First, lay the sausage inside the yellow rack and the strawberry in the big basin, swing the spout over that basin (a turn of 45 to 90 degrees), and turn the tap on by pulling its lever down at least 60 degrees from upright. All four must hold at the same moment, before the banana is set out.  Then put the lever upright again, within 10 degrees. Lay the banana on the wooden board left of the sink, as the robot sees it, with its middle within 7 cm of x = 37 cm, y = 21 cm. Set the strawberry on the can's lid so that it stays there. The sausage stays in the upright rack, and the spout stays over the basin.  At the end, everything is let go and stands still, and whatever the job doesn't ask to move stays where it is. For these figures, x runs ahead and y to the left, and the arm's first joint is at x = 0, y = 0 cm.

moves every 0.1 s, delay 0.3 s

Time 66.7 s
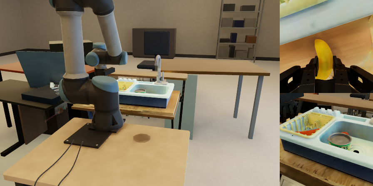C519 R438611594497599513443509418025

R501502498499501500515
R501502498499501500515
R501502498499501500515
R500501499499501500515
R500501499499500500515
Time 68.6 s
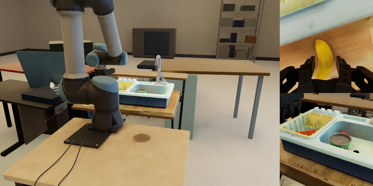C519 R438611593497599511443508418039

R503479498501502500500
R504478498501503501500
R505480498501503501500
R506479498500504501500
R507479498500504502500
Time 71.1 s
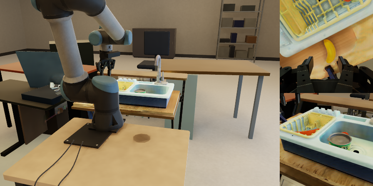C519 R447582590492599512430503429046

R508479497500505502500
R507481498500504502500
R507479498500505502500
R508479498500505502500
R507481498500505501500
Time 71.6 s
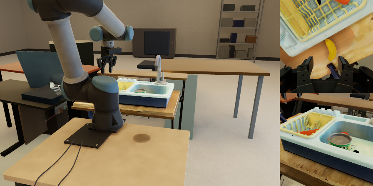C519 R449577590490599512426501432046

R505485498500504501500
R503490498
R502494499
R501496499
R501498499
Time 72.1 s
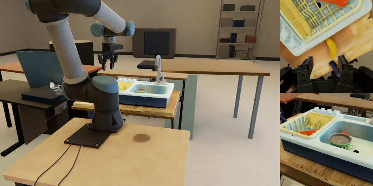C519 R451572590490599512424500435046

R501498499
hold
hold
hold
hold
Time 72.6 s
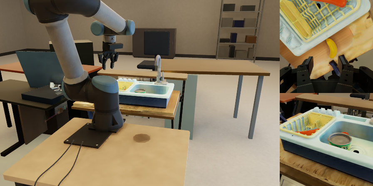C519 R451571589490599512423500436046

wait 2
R504503500
R515508500499504501500
R533515498498509503500
R553525494497516506500
R571533488496522508500
R585540481495527511500
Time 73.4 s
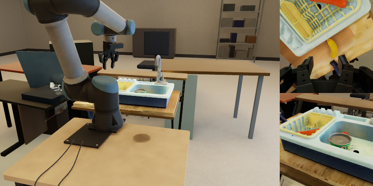C519 R453572589489599513422500437046

R593544472496530512500
R595546464497532514500
R592546458498533514500
R584543454500532514500
R573538455501530512500
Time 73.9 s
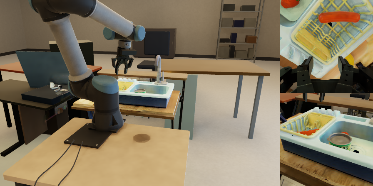C519 R480583584482598513408488463046

R558532459501525510500
R541524468501519508500
R525516478501512505500
R514511487501507504500
R506507493500503502500
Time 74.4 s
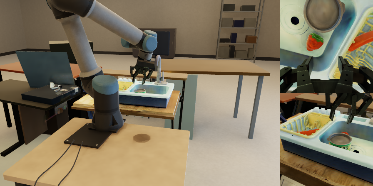C519 R501593571476595520403477490046

R502505496
R500503498
R499503499
R499503499
R499502499
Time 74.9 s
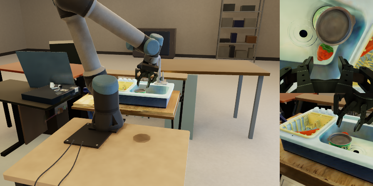C519 R504594569475594521403476495046

hold
hold
hold
hold
R499505502500503501509
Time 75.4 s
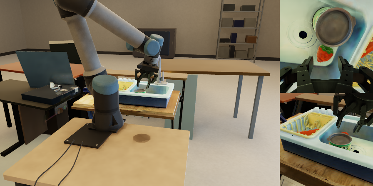C519 R503595569474594521403475494046

R498511503500506502509
R497513504500507503509
R496517505500507503509
R496519506499506503505
R496517505499505502500
R495518505500504501500
R494519506
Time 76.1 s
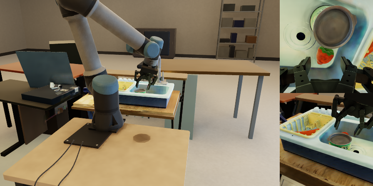C519 R503599570473594522404473500055

R494518505
R495515505
R496512504
R497507503
R498504502
